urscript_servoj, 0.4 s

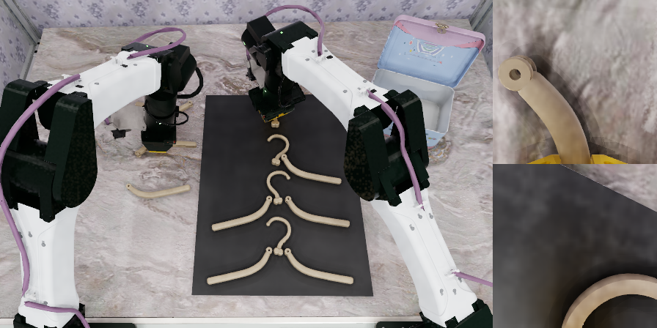R joints 30 151 138 -70 1 5, 466 -47 16, 12 4 -99, 41 -91 2, 7. L joints -19 130 99 -65 -14 -115, 397 209 15, -3 27 -96, 100 9 0, 11. Camera 1 -1 704, 44 2 -90, 0 -100 -2
servoj([0.5172, 2.6355, 2.4104, -1.2175, 0.0240, 0.0840]) # right
rq_move(235) # right
servoj([-0.3298, 2.2668, 1.7262, -1.1307, -0.2451, -2.0106]) # left
rq_move(224) # left

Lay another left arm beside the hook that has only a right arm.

servoj([0.5034, 2.6338, 2.4128, -1.2191, -0.0252, -0.2208]) # right
rq_move(255) # right
servoj([-0.3286, 2.2540, 1.7274, -1.1312, -0.2425, -2.0055]) # left
rq_move(255) # left
